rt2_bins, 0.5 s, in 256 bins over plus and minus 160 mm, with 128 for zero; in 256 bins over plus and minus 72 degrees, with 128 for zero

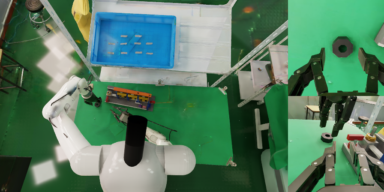R 341 186 77, 56 82 -14, 82 -52 23, 25. L 391 323 38, -2 0 -100, 15 -99 0, 59. Camera 40 -42 1347, 30 -1 -95, -1 -100 1

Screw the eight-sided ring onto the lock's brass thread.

0 128 128 128 128 128 128 187 128 127 117 128 128 128 95
